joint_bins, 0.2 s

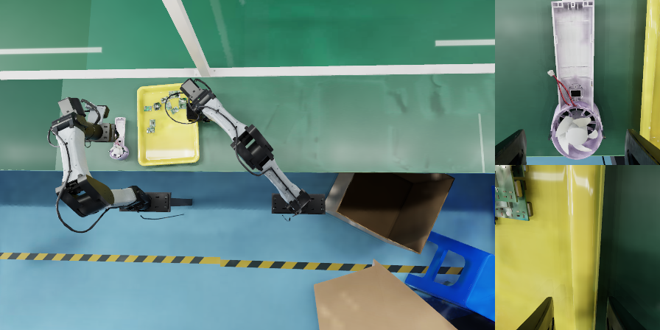R joints 45 140 119 -54 -19 43, 340 104 26, -6 40 -91, 6 -91 -41, 36. L joints 25 86 68 -68 2 25, 251 419 119, 9 0 -100, -1 -100 0, 67. Camera 4 -188 1258, 12 6 -99, 1 -100 -6

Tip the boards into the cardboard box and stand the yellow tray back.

128 132 128 131 128 128 83 128 128 128 128 128 128 174
